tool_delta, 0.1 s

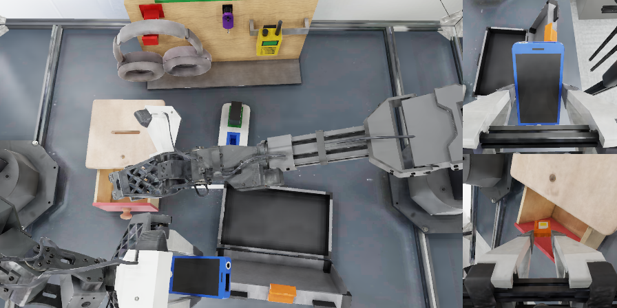R -189 671 145, -71 70 0, 67 67 31, 19. L -50 516 -16, 74 67 -3, -3 0 -100, 52. Camera 792, 1 96 30, 100 -1 0

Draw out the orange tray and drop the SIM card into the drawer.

R498503503500499522485 L500500500500500500484
